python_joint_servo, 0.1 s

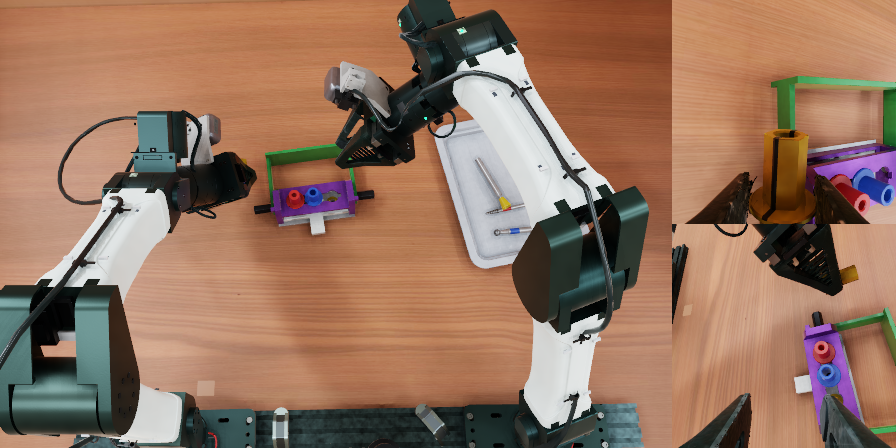R joints 20 121 114 -77 -49 -58, 355 13 209, -19 74 -65, 95 -2 -31, 32. L joints -2 94 53 -20 24 -18, 373 173 85, 43 -42 -80, 7 -87 49, 28. Camera 17 19 892, 33 1 -95, -2 -100 -2
right.servo_j([0.354, 2.114, 1.981, -1.347, -0.861, -1.017])
right.gripper.move(0.032)
left.servo_j([-0.029, 1.649, 0.932, -0.351, 0.424, -0.317])
left.gripper.move(0.028)

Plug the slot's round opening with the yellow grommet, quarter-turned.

right.servo_j([0.367, 2.103, 2.009, -1.346, -0.867, -1.011])
left.servo_j([-0.072, 1.579, 0.860, -0.214, 0.612, -0.004])
left.gripper.move(0.000)
